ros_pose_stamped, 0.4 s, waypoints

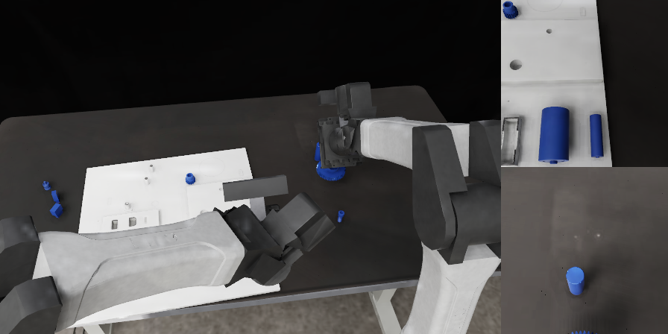R 460 -257 67, 68 -2 -73, -2 -100 0, 30. L 237 -60 100, 72 -3 -69, 0 -100 4, 23. Camera -117 0 707, 68 -9 -73, -14 -99 -1
right_pose: {position: {x: 0.4603, y: -0.2567, z: 0.0665}, orientation: {x: 0.930, y: -0.011, z: 0.367, w: 0.005}}
right_gripper: {position: 0.0304}
left_pose: {position: {x: 0.2373, y: -0.0605, z: 0.1004}, orientation: {x: 0.920, y: 0.007, z: 0.393, w: 0.019}}
left_gripper: {position: 0.0234}

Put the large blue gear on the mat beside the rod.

right_pose: {position: {x: 0.4705, y: -0.2561, z: 0.0405}, orientation: {x: 0.922, y: -0.007, z: 0.388, w: 0.001}}
right_gripper: {position: 0.0000}
left_pose: {position: {x: 0.2317, y: -0.0718, z: 0.0884}, orientation: {x: 0.922, y: 0.009, z: 0.388, w: 0.003}}
left_gripper: {position: 0.0242}
